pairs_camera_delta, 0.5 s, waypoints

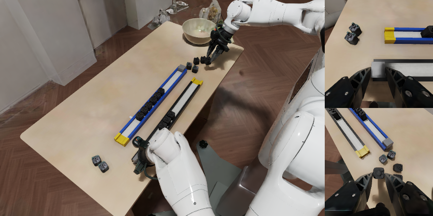R 254 -268 1126, -42 68 61, -35 -74 58, 31. L -87 203 816, -43 33 84, 53 -66 53, 33. Camera 799, 0 -62 -78

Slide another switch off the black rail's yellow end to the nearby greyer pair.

R: position x=+18 y=-1 z=+33 rotation rx=+0.0 ry=+4.4 rz=+5.5 grip=-31 | L: position x=+0 y=+0 z=+0 rotation rx=-0.1 ry=+0.0 rz=+0.0 grip=-14
